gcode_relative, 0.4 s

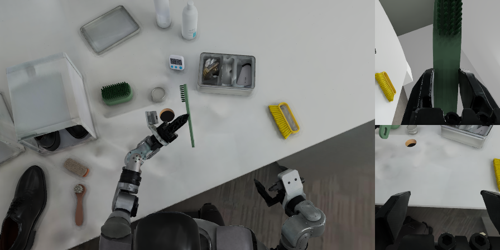R 169 -267 232, 74 35 -58, 39 -92 -6, 81. L 363 -39 220, 51 -79 35, -43 11 90, 25. Camera 34 -37 1066, 33 0 -94, -4 -100 -1

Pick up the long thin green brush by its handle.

T2 G91 G1 X17.1 Y49.9 Z-4.2 A-9.5 B4.1 C10.4 S0.0
